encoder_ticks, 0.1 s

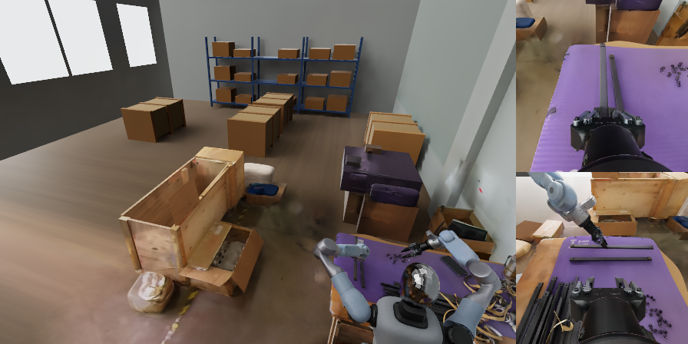R joints -121 -61 72 52 86 -1 -77, 621 -113 223, 0 70 -71, 100 0 0, 50. L joints -55 -52 97 -96 -147 16 -44, 642 170 66, 58 -3 -82, -2 -100 2, 21. Camera -922 442 1565, 84 27 -47, 31 -95 0
676,1355,2872,2642,3022,2037,1177,50,1422,1457,3154,956,381,2228,1543,21

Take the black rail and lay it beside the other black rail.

676,1355,2872,2642,3022,2037,1177,51,1446,1448,3161,961,387,2197,1536,0
